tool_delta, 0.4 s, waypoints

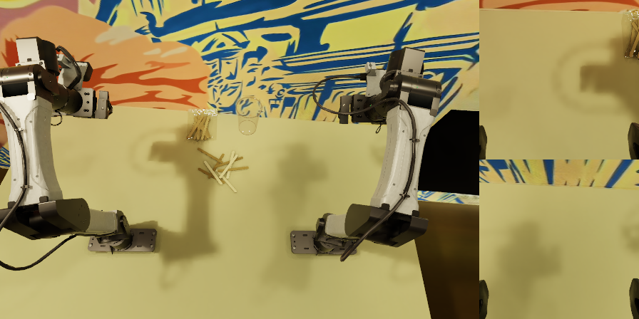R 329 600 459, 2 87 48, 100 -1 -1, 98. L -377 600 466, 1 88 47, 100 1 -3, 98. Camera 925, 2 88 47, 100 -2 0

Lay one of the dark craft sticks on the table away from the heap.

R497465517507492487438
